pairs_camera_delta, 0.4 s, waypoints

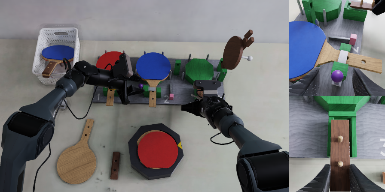R 201 33 986, 0 -7 100, 100 3 0, 23. L -20 -39 990, 79 13 60, 19 87 -45, 44. Camera 946, 0 -46 -89

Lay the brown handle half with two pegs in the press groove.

R: position x=+2 y=-2 z=+1 rotation rx=+0.6 ry=+0.1 rz=+0.2 grip=-23 | L: position x=+1 y=+0 z=+0 rotation rx=+0.1 ry=+0.1 rz=-0.1 grip=+1
